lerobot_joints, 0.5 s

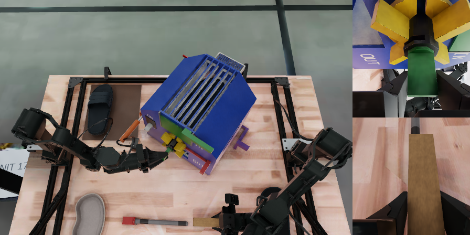R joints 50 106 52 -5 33 41, -237 -130 39, 3 70 -71, 100 -3 1, 28. L joints -15 99 24 74 -26 -89, -34 45 159, 20 -98 -3, -2 -3 100, 26. Camera -299 -2 1020, 43 1 -90, 1 -100 -1
{"right_j1.pos": 50.4, "right_j2.pos": 106.0, "right_j3.pos": 51.9, "right_j4.pos": -4.8, "right_j5.pos": 33.2, "right_j6.pos": 41.4, "right_grip.pos": 35, "left_j1.pos": -14.5, "left_j2.pos": 99.3, "left_j3.pos": 24.1, "left_j4.pos": 74.2, "left_j5.pos": -26.5, "left_j6.pos": -89.3, "left_grip.pos": 33}

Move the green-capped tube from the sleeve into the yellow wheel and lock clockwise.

{"right_j1.pos": 50.4, "right_j2.pos": 109.6, "right_j3.pos": 49.9, "right_j4.pos": 0.9, "right_j5.pos": 33.2, "right_j6.pos": 41.3, "right_grip.pos": 15, "left_j1.pos": -14.5, "left_j2.pos": 99.3, "left_j3.pos": 24.1, "left_j4.pos": 74.2, "left_j5.pos": -26.5, "left_j6.pos": -89.3, "left_grip.pos": 14}
